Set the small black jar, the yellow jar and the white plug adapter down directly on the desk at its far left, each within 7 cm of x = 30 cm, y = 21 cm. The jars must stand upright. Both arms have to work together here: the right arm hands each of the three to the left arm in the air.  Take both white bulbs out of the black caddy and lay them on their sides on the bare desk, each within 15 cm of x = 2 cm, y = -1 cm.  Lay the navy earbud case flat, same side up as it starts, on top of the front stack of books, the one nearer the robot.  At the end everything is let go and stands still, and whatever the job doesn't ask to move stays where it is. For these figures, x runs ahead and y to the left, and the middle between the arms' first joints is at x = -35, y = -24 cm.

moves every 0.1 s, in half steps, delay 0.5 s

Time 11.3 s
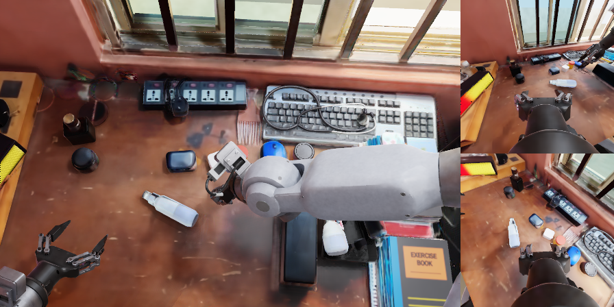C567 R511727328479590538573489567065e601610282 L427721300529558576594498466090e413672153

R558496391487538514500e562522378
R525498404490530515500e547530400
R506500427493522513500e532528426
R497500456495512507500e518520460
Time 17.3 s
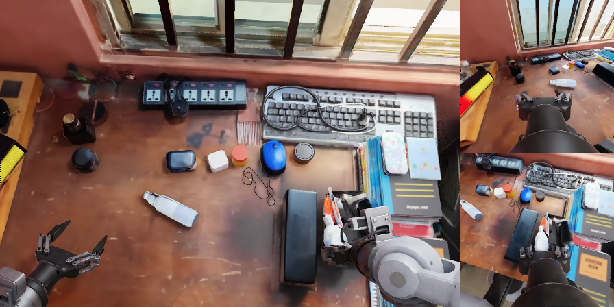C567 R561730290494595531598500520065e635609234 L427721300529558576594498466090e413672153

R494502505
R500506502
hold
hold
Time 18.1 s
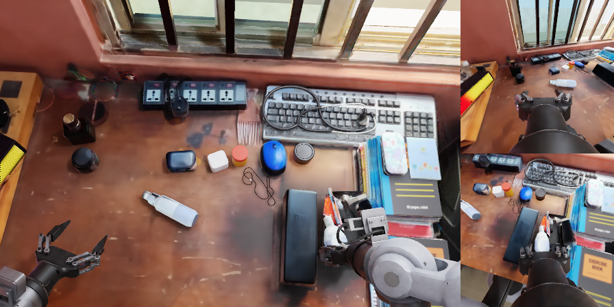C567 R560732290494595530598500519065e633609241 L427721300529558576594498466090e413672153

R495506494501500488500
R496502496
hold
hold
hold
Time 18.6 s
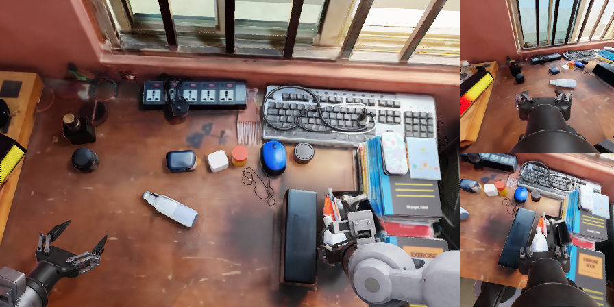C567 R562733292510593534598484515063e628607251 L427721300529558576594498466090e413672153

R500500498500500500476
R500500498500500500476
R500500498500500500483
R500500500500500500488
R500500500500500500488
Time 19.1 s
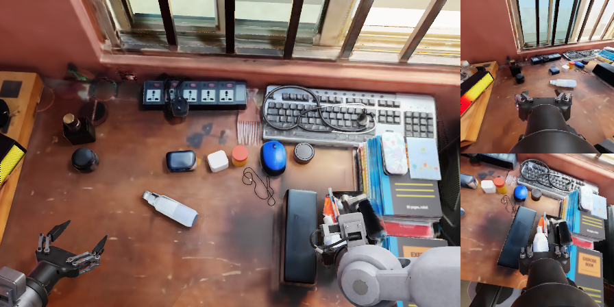C567 R562733292511593534597483515062e625606257 L427721300529558576594498466090e413672153

R500500500500500500488
hold
hold
hold
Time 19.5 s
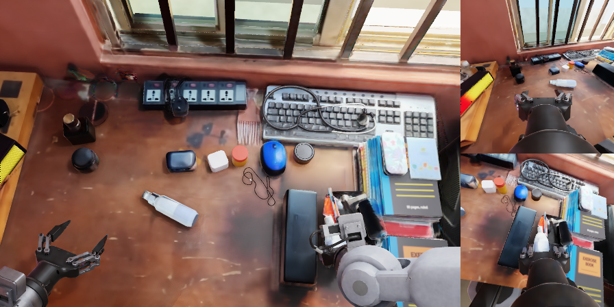C567 R562733291511593534597483515050e626605255 L427721300529558576594498466090e413672153

hold
R500474500
R500448500
R497422506
R497410506
R497404508
R497402506
R497402508
R497402510
R497440510
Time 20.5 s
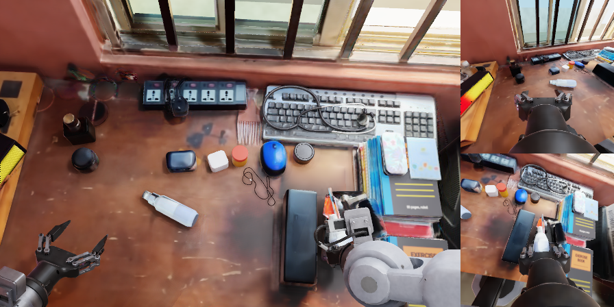C567 R562722290511594533597483515050e628601247 L427721300529558576594498466090e413672153

R499478512
hold
hold
hold
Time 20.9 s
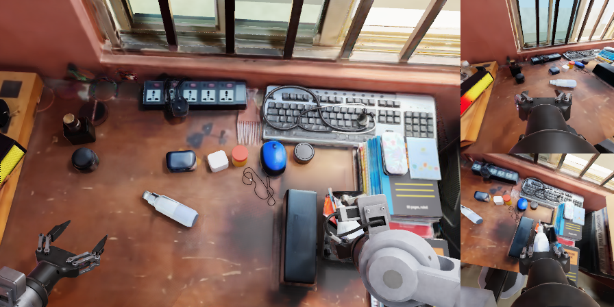C567 R562703290511594532597483515050e630596233 L427721300529558576594498466090e413672153

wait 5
R500500504500498498490e497498506
R504502516499496494490e489488523
R506504534501494488490e478478551
R500506550502490482490e465474579
R485512564500484480490e450478604
R458522571500478482490e438490624
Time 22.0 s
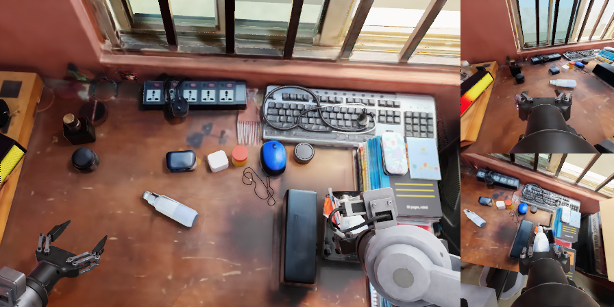C567 R562698291511593534597483516050e630595230 L427721300529558576594498466090e413672153

R424532573500474486490e423510640
R383548564497468490490e409534651
R343560550496466498490e397562653
R308572526495464507490e388588644
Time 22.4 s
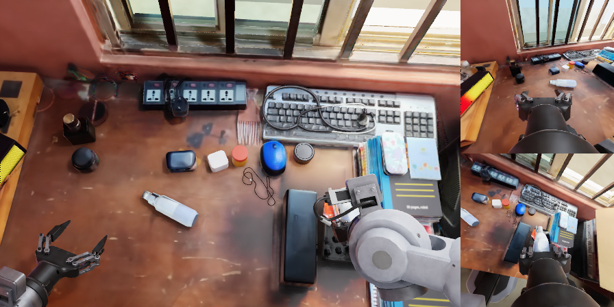C567 R562699301520591536593471523050e622592246 L427721300529558576594498466090e413672153

R282574497492466515490e382610626
R266570464486470522490e379628605
R264556441485474526490e380634580
R278540423483478528490e385632553
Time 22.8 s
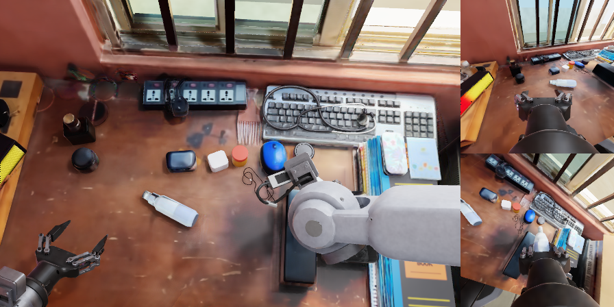C567 R540708314518590539583464543050e604598273 L427721300529558576594498466090e413672153

R303524418483484528490e399618532
R338510424485490524490e415600516
R380500437488494519490e436574505
R429496462493498513490e464544500
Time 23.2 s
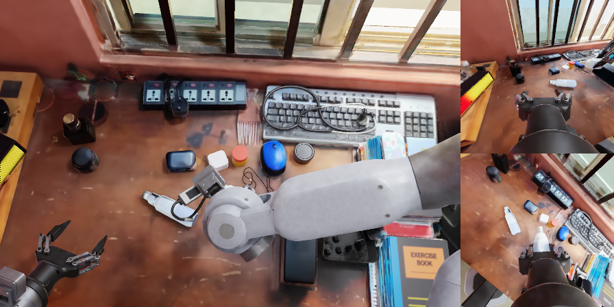C567 R493722309498594535574479563050e581619295 L427721300529558576594498466090e413672153

R472498485e486518500
R494498497
hold
hold
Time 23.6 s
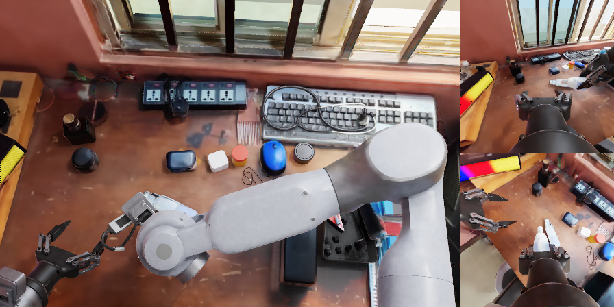C567 R462725295481595525570496571050e564638301 L427721300529558576594498466090e413672153

hold
hold
hold
hold
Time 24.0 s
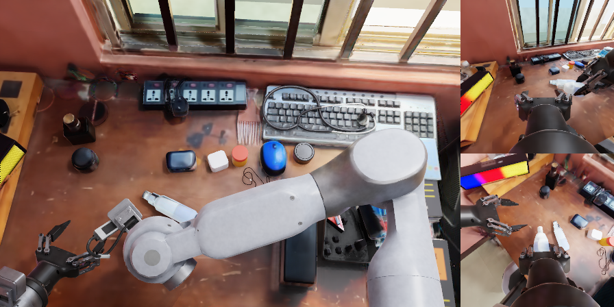C567 R457725292477595523570500571050e560643301 L427721300529558576594498466090e413672153

R498512498
R498524500
R500532498e488474503
R500532498498498498490e486468504
R505530506
R502532504
R500532498
R500532498
R500522500e492494501
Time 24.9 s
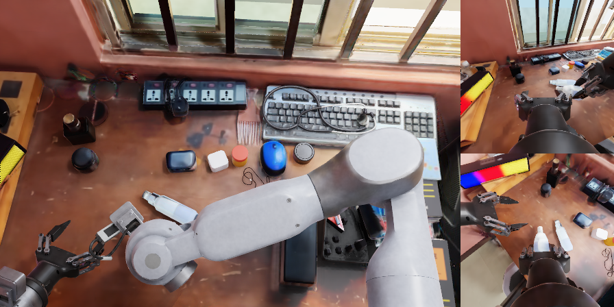C567 R456730291476595522570501572050e559642301 L427721300529558576594498466090e413672153

R500522500e494498501
R500524502
R502532500
R500526498
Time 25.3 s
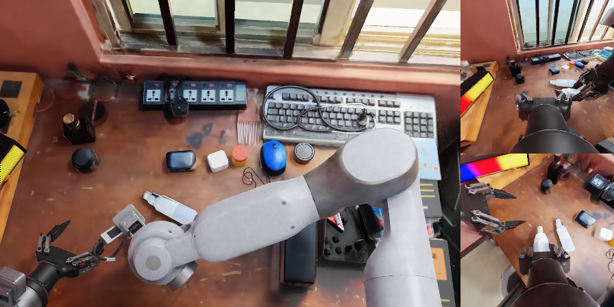C567 R456736292477595522570500572050e558643302 L427721300529558576594498466090e413672153

R500514500498500500516
R500504500500500500516
R500500502500500500513
hold
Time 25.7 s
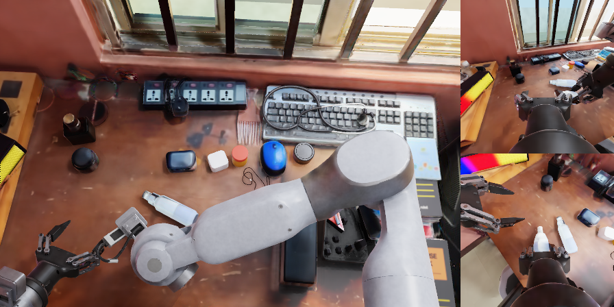C567 R456740292477595522569500572050e558645301 L427721300529558576594498466090e413672153

hold
hold
hold
R500476500
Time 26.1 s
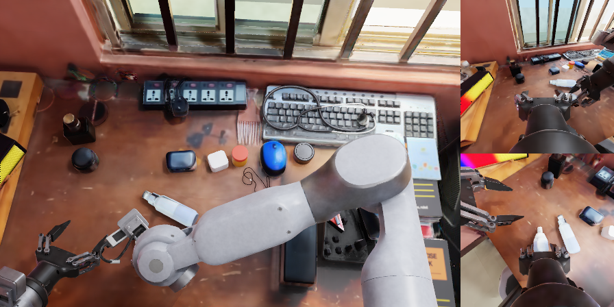C567 R456742292477595522570500572064e558647301 L427721300529558576594498466090e413672153

R500450500
R509424509502500500509e515438506
R522416514502500500509e529432503
R540416530502500502506
R550426532
